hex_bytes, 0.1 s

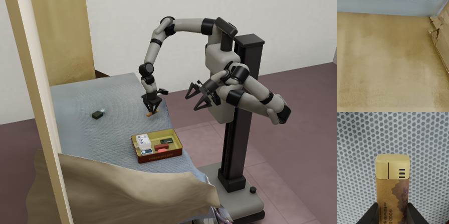R -90 1133 1666, -1 100 0, 70 1 -71, 20. L 104 875 1355, -74 62 -26, 36 4 -93, 89. Camera 1233, 0 56 83, 100 0 0

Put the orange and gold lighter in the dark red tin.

800800800800800800FFF80080080080080080001E
